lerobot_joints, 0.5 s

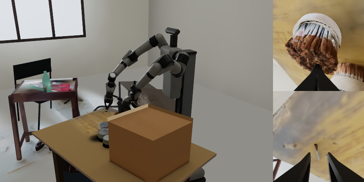R joints -54 19 -69 -62 -59 -30 -46, 523 -64 36, 23 4 -97, 19 98 8, 27. L joints 55 158 52 -114 -7 -6 -11, 472 136 62, 38 -31 -87, -20 89 -40, 0. Camera 895 1709 835, -31 -89 -34, -94 33 0
{"right_j1.pos": -53.7, "right_j2.pos": 18.8, "right_j3.pos": -68.7, "right_j4.pos": -61.6, "right_j5.pos": -58.8, "right_j6.pos": -29.5, "right_j7.pos": -46.2, "right_grip.pos": 30, "left_j1.pos": 54.8, "left_j2.pos": 158.4, "left_j3.pos": 52.3, "left_j4.pos": -114.3, "left_j5.pos": -7.4, "left_j6.pos": -6.0, "left_j7.pos": -10.6, "left_grip.pos": 0}

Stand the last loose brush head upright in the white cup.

{"right_j1.pos": -54.6, "right_j2.pos": 18.8, "right_j3.pos": -72.2, "right_j4.pos": -63.8, "right_j5.pos": -65.2, "right_j6.pos": -26.8, "right_j7.pos": -45.0, "right_grip.pos": 31, "left_j1.pos": 55.0, "left_j2.pos": 159.0, "left_j3.pos": 52.0, "left_j4.pos": -113.9, "left_j5.pos": -7.1, "left_j6.pos": -6.8, "left_j7.pos": -10.9, "left_grip.pos": 0}
